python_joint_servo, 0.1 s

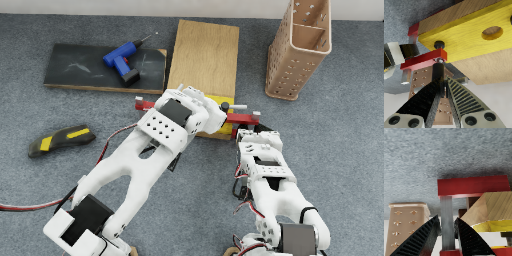R joints -4 -12 60 -5 92, 240 -111 50, 72 -5 -70, 3 100 -4, 11. L joints 28 2 3 49 93, 246 -33 122, 50 -33 -80, 54 84 -1, 0. Camera 3 5 560, 42 -3 -91, 3 -100 5
right.servo_j([-0.062, -0.203, 1.047, -0.081, 1.611])
right.gripper.move(0.011)
left.servo_j([0.494, 0.031, 0.048, 0.863, 1.618])
left.gripper.move(0.000)

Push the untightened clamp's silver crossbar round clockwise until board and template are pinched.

right.gripper.move(0.000)
left.servo_j([0.440, 0.157, -0.090, 0.894, 1.616])
